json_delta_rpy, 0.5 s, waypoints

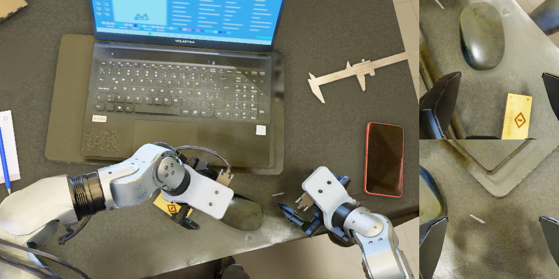R 254 -213 64, 49 46 -74, 69 -73 0, 81. L 222 -45 68, -27 -50 -82, -89 45 1, 76. Camera 150 3 857, 24 -6 -97, 2 -100 7

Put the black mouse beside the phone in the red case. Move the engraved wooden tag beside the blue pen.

{"right": {"position": {"x": -39.3, "y": 100.9, "z": -3.5}, "rotation": {"roll": 1.9, "pitch": -1.8, "yaw": 26.8}, "grip": 1.00}, "left": {"position": {"x": 5.1, "y": 60.2, "z": -17.7}, "rotation": {"roll": 10.8, "pitch": -5.7, "yaw": -7.7}}}
